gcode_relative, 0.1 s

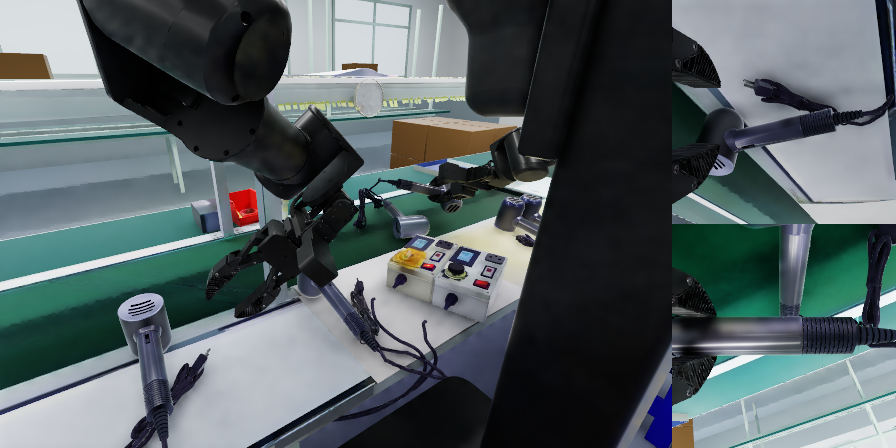R 392 -323 112, 89 -8 -44, 38 -38 84, 33. L 151 437 126, 28 70 -66, 19 63 75, 51. Camera -324 531 459, 77 -50 -40, -55 -84 0

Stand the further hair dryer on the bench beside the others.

T1 G91 G1 X-0.1 Y0.1 Z0.3 A0.0 B0.0 C0.0 S0.0
T2 G91 G1 X1.3 Y-1.9 Z3.5 A-0.6 B0.4 C-0.2 S57.2
